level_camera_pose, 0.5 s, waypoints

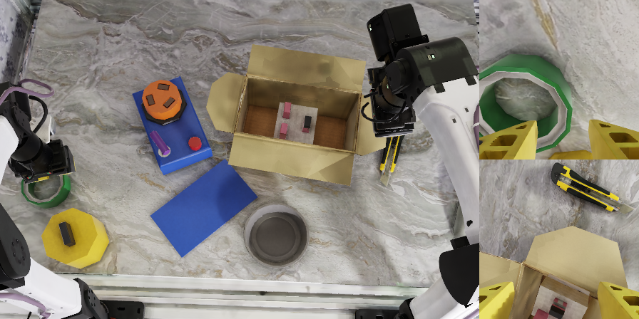R 237 712 363, 12 95 28, 9 27 -96, 60. L -404 874 300, -2 100 1, 96 2 26, 35. Camera 935, -2 94 35, 100 2 0
R559678341512595528509527404060 L399719325498600501596502526035

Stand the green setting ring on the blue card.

L400724325499600501598501520036
